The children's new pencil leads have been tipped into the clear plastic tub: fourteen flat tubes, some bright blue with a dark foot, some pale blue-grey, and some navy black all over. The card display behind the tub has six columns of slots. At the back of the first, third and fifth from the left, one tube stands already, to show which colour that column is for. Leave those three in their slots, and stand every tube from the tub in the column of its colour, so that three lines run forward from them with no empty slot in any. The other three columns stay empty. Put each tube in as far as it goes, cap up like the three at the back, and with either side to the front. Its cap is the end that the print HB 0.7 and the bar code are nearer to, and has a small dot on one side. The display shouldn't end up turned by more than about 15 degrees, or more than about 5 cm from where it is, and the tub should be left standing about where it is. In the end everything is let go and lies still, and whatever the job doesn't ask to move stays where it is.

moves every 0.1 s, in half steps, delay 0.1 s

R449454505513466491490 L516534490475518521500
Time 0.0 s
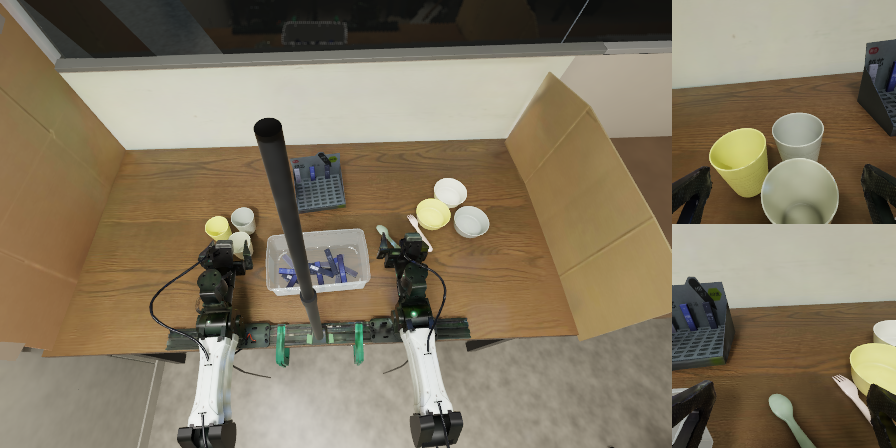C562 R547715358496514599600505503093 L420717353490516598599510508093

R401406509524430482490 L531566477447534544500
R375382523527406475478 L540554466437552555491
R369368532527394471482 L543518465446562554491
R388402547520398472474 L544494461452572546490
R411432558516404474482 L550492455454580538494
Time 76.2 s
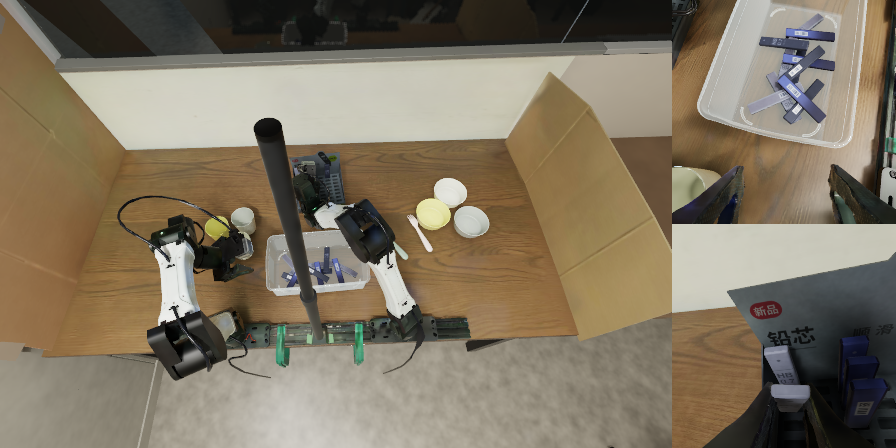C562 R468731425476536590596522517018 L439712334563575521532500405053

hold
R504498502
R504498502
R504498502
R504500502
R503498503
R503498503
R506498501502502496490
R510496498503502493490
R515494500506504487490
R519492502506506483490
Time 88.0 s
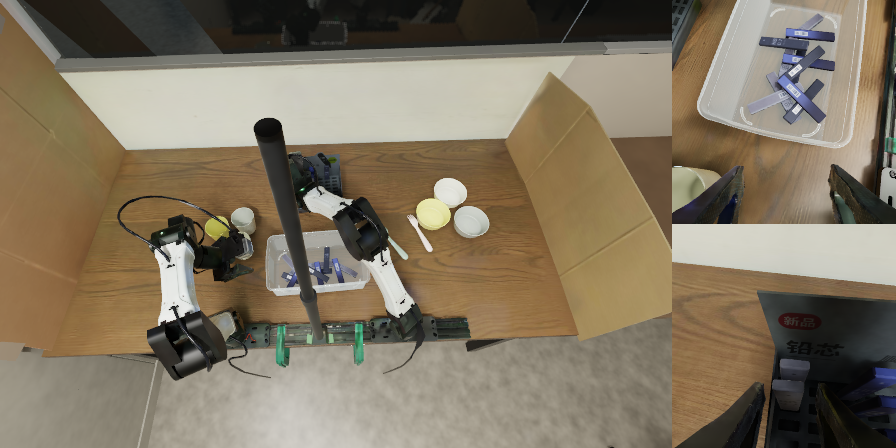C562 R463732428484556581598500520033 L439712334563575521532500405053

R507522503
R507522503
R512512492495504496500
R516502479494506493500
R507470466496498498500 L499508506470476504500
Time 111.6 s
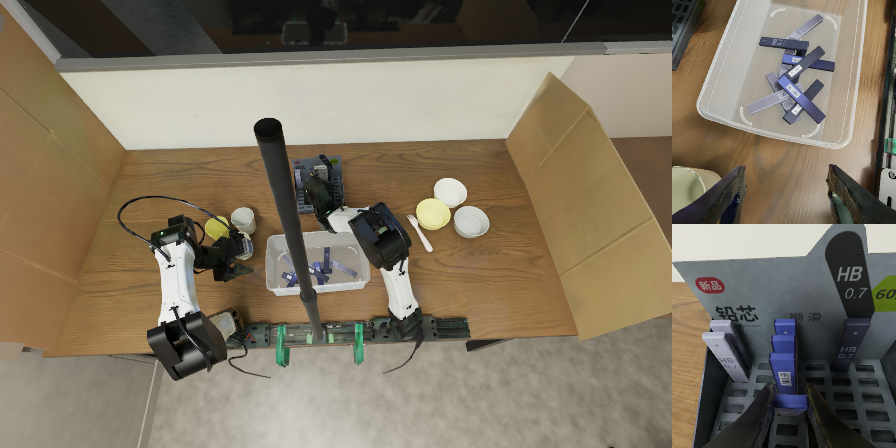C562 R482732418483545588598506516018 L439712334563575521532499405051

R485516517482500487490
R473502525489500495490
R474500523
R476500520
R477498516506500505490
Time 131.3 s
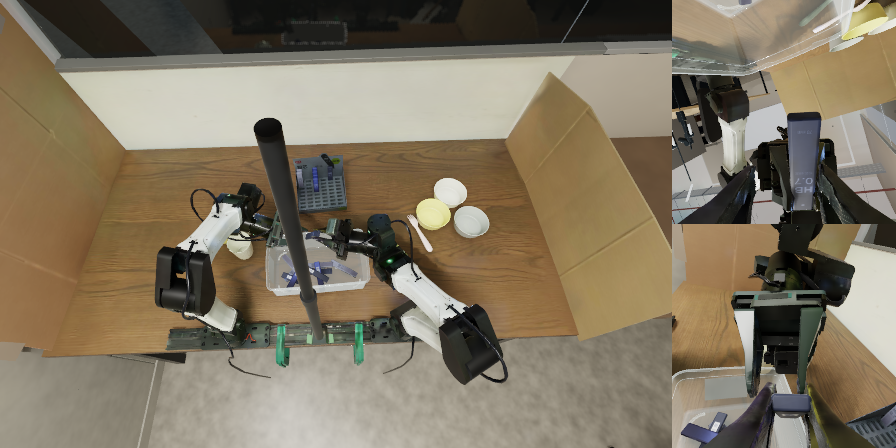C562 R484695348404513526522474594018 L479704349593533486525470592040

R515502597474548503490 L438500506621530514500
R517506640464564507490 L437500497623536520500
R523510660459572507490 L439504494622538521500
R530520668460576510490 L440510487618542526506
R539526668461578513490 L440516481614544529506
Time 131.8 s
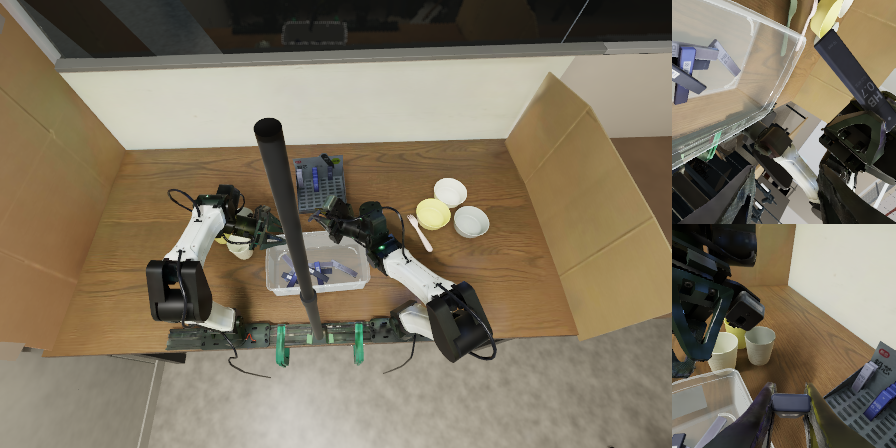C562 R484696368415519550549489587018 L466704350590545500540419543041

R546536658465576514490 L440520477610548533500
R551536652468574516490 L441520475607552536500
R552538639475572517490 L443522471603556539500
R554540631477570516490 L444522469602558541500
R555546618482566516490 L445524466600562542505
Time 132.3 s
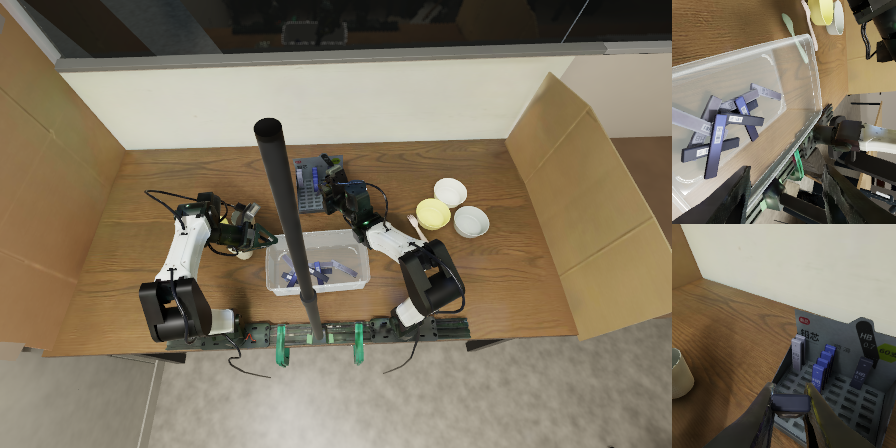C562 R489705398443529577581508557018 L455707346582557510557421476045

R556548612483562517490 L446522464596566545505
R553552600486556516490 L448524460592570545500
R550552592489552515490 L449524459588572547500
R537552581493540510490 L452522460580568546500
R525552574497532507490 L456520462572564544500
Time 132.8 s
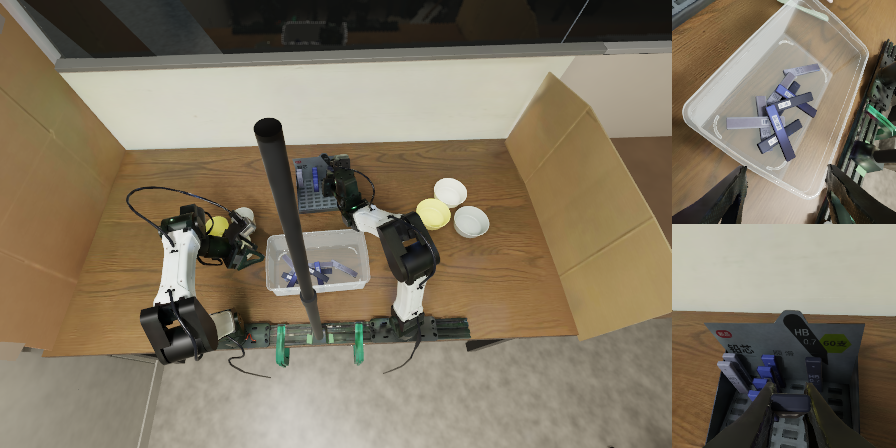C562 R495715418470534589595518526018 L445710339572568517552465422050

R515548558497520505490 L465516471552548535500
R510542544497514503490 L472514476537534526500
R511530529497508501490 L481510484521522516500
R510524520499506502490 L490506489510514511500
R512524512 L495504491506508507500
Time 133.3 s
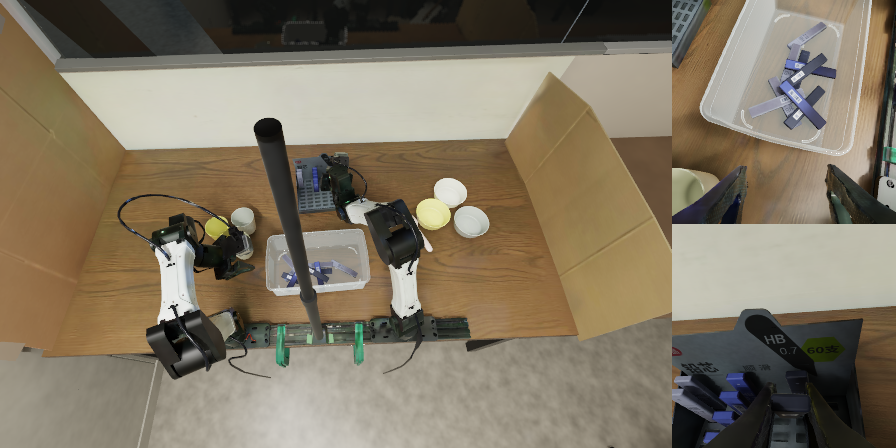C562 R495724428478536591597519516018 L440712335564573521534497406050

R512528508 L495504491502504505500
R511528505 L497502492
R513530501 L496502494
R513534500 L496502494
R513536495 L497502497
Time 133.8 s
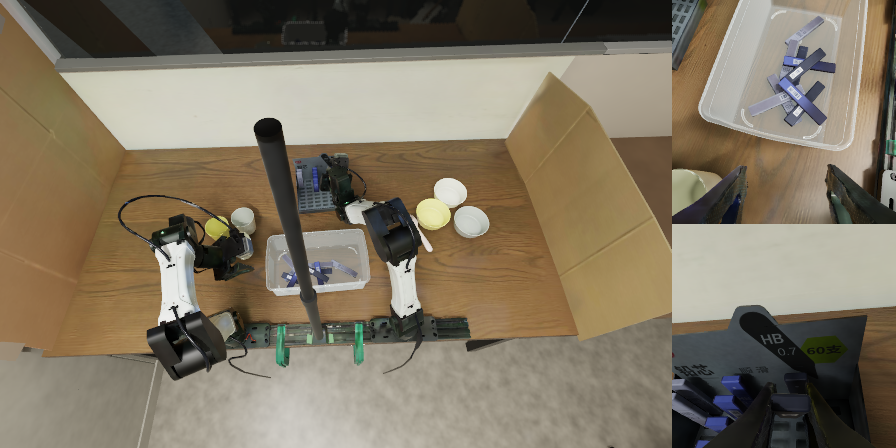C562 R495725429478534591597520516018 L439712335564574521532500405050

R514540493494504499490
R516542490494504499490
R516542490494504499490
R514542489492502498490
R514544489491502496490
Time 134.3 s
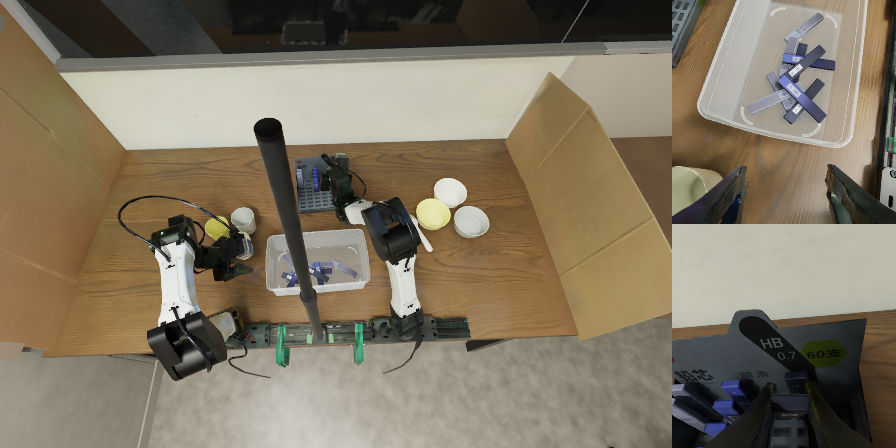C562 R495725429478532592597521516018 L439712334563575521532500405050

R514542489491502496490
R514542489491502496490
R513534491493502497490
R509518495
R507506499
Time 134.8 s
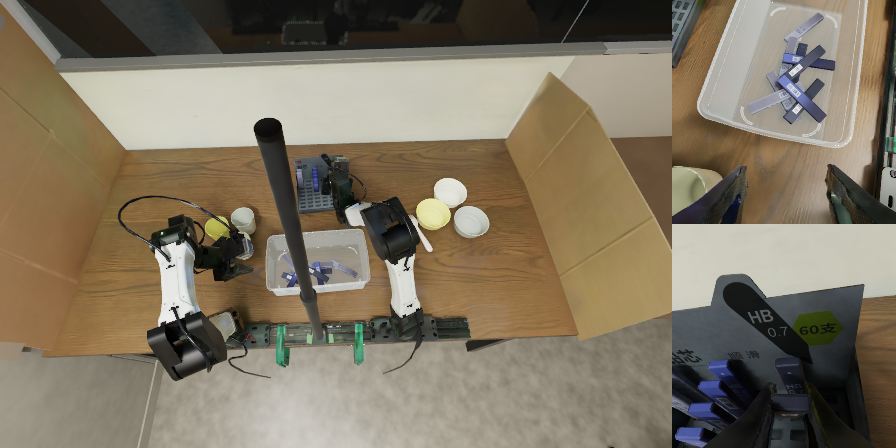C562 R496730428479536591597520515018 L439712334563575521532500405050

R504500502
hold
hold
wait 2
R501502498
R502504496
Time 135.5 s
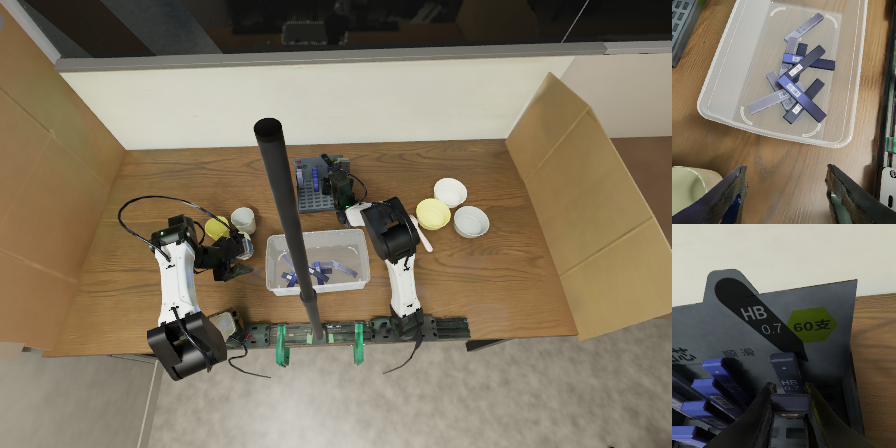C562 R497730428480536591597520514018 L439712334563575521532500405050

R502506490
R502504486
R501502487
R501502489
R504502495500502496490
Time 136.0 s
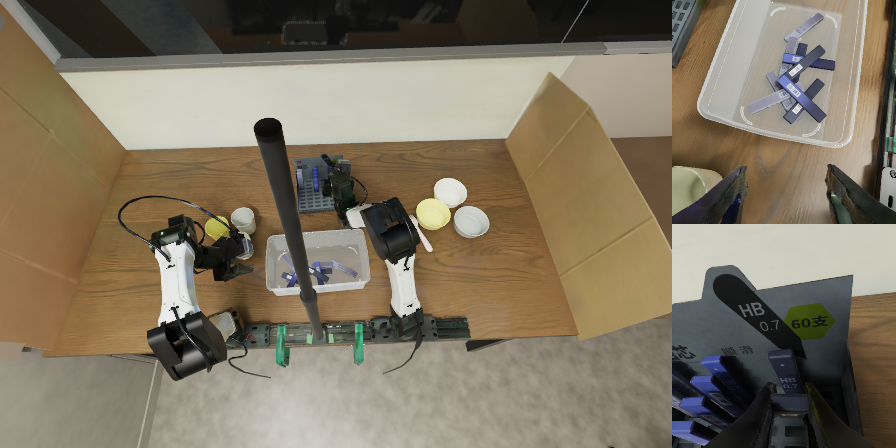C562 R497731427480535592597520514018 L439712334563575521532500405050

R511500501502504492490
R517498501502506486490
R521496503504508482490
R519496502503506479490
R517498501503504479490
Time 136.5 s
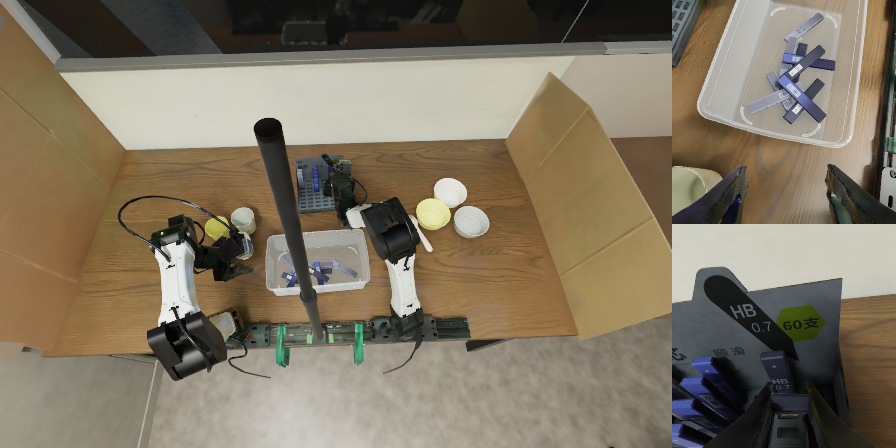C562 R499731427484534593598517511018 L439712334563575521532500405050

R507502499500498485490
R495504496499492488490
R495504496499492493490
R495504496499494493490
R497504497498494495490
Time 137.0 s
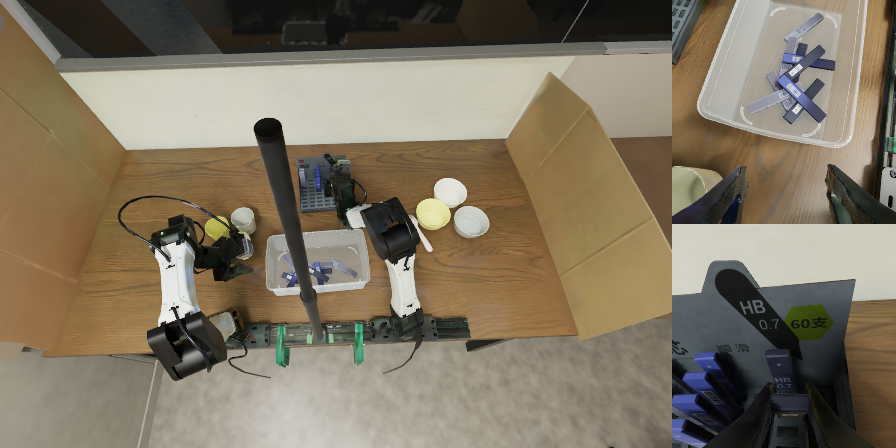C562 R500731427485534593599512511018 L439712334563575521532500405050

R497502497498494495490
R497502497498494495490
R497502497498496495490
hold
hold
hold
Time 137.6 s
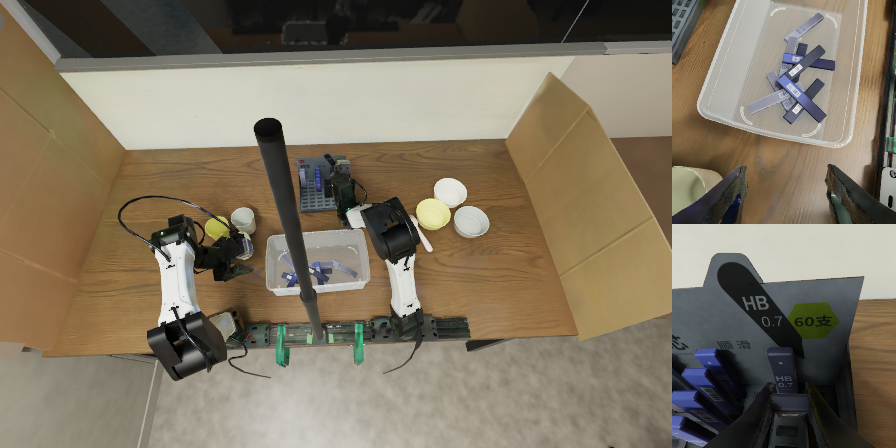C562 R499732427484535592599510513018 L439712334563575521532500405050

R498496499
R498496499
R502508501495502496490
R505518503490504493490
R501514507485502491490
R498516510480500486490
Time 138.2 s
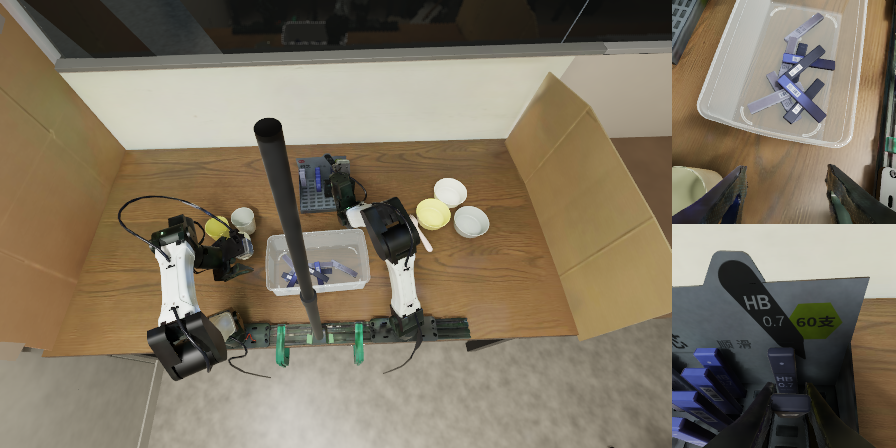C562 R499732427484538591599509513018 L439712334563575521532500405050

R496516514479502484490
R493516515477502483490
R493516515481502484490
R492516516484504486490
R488506521496504494490
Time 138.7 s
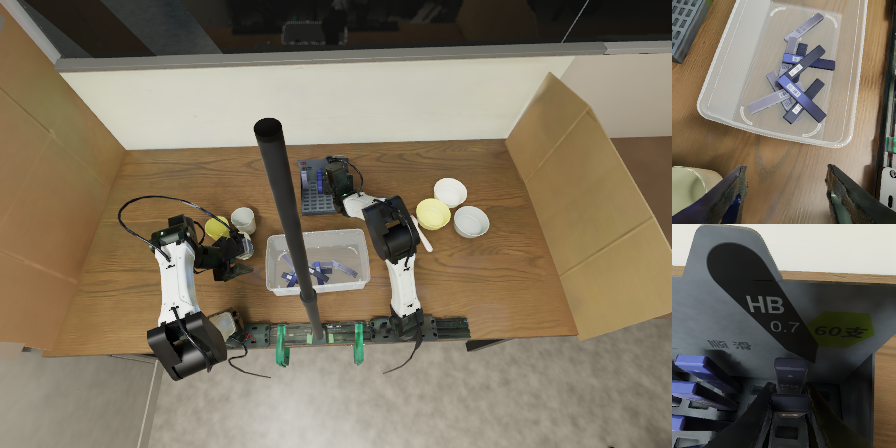C562 R499735428489556582599501513018 L439712334563575521532500405050

R487494523505504498490
R489494519506504501490
R488492521508504502490
R489492519508504502490
R489494519506504501490
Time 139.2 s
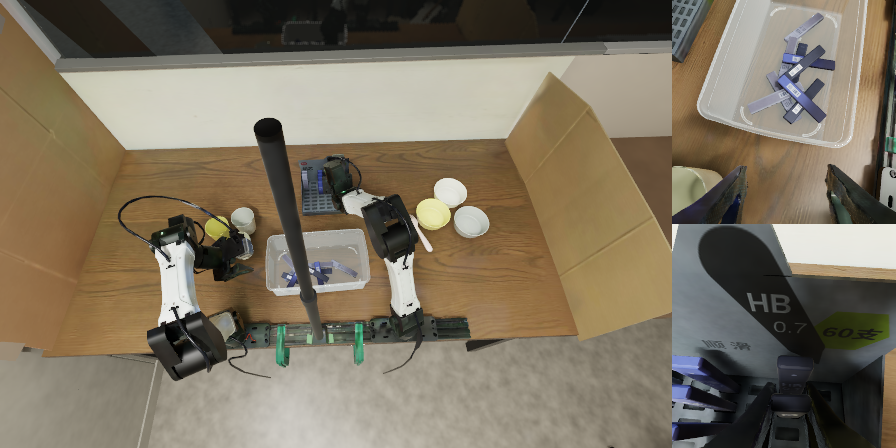C562 R499736429491558581599499512018 L439712334563575521532500405050

R490494517506502501490
R490492517506502501490
R488494516506502501490
R491494514
R494494508
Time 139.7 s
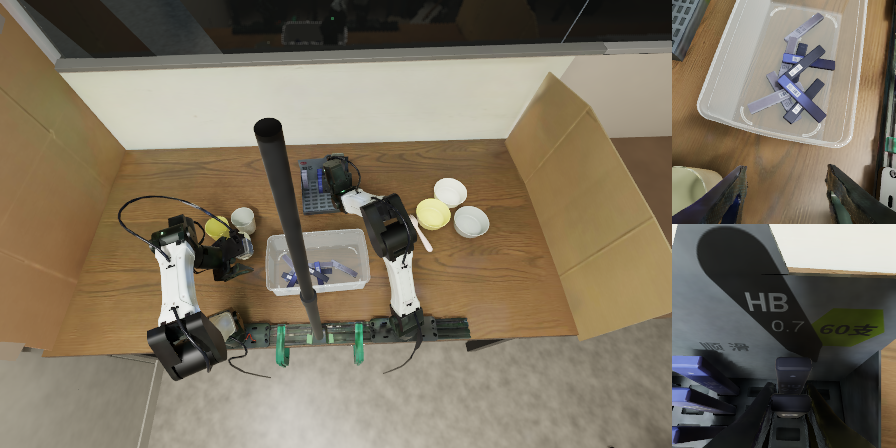C562 R499736430491556582599499511018 L439712334563575521532500405050

R496494505
R495494502
R496494500
R496494500
R497496501
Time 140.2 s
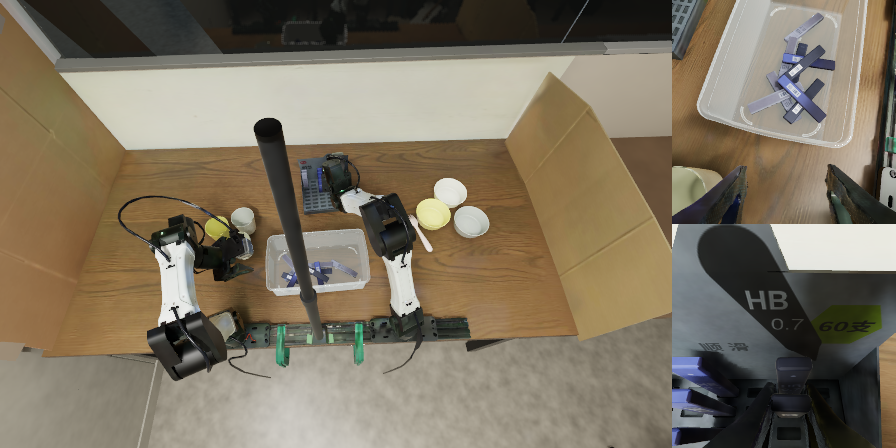C562 R499736431492556583599498511018 L439712334563575521532500405050

R496496500
R496496500
R497496501
R497496501
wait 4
R493506501498496499490
R485514504498492499490
R480514506496490498490
R474516503496486498490
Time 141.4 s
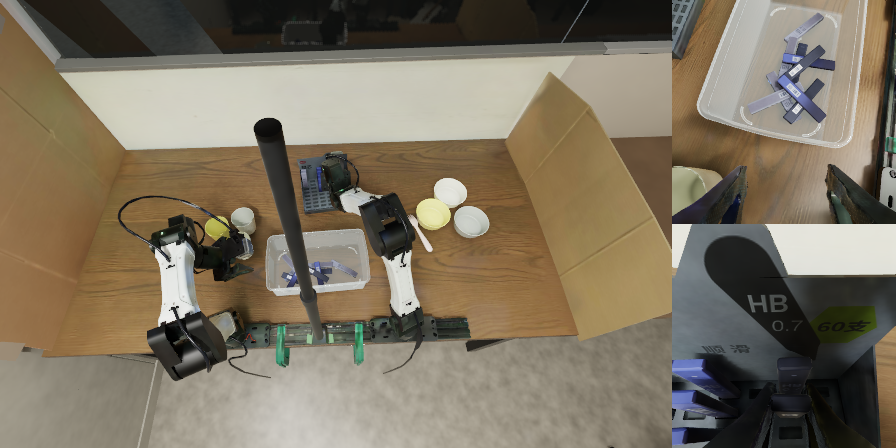C562 R498735432492555583599498511018 L439712334563575521532500405050

R472514503496484498490
R471514500496482498490
R469514501496482498490
R469512501496482500490
R474504499496486500490 L499502506467472500500
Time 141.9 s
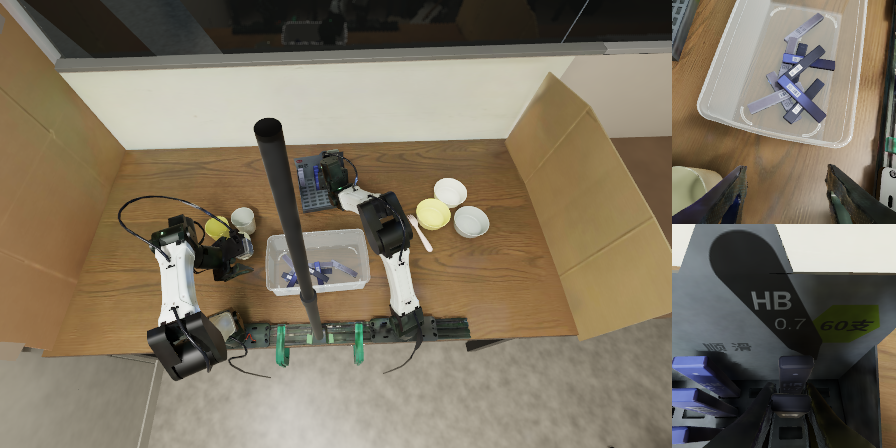C562 R494735434487554583599498517018 L439712334563575521532500405050

R480498495497488501490 L499506513436446501500
R485500493497492501522 L506504525416430505500
R488502492497492501522 L511500538413426512500
R493494481496494498515 L522502543414422520500
R502484472493496497500 L526502549421420527500
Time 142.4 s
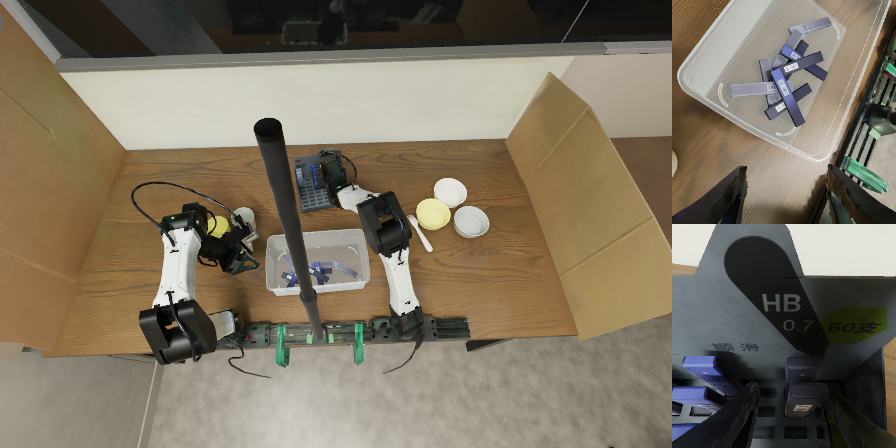C562 R492735435483555582598499521039 L443713336559581505556464425050

R495456458496490500500 L533504553427416534500
R486418449502482505500 L537506554433412540500
R511396452508474512500 L545508554442410544500
R540404457508470515500 L552510555449408547500
R573432457507466514500 L563514554458404549500
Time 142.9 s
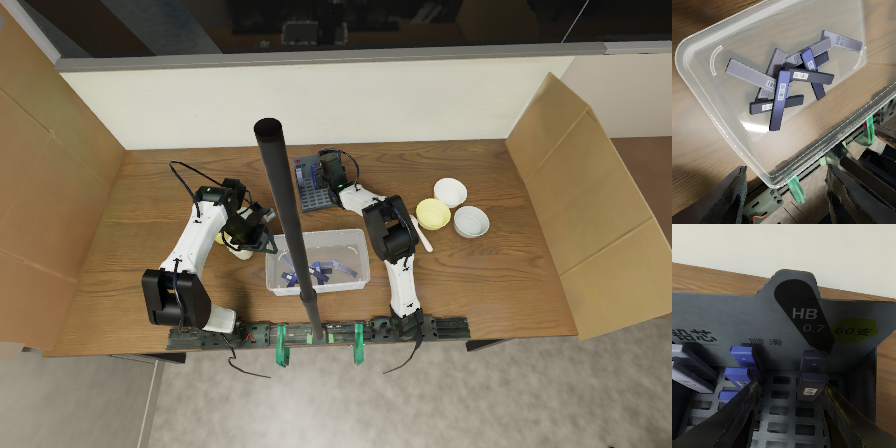C562 R490726429475554580596501529039 L453714344544589488586455478050

R600450460505466513500 L570516552464402549500
R603452449508462512500 L579520548473400549500
R594444435514458513500 L585522544481398551500
R587436417520454514500 L595528537489396548500
R586436405525452514500 L601532534496394547500
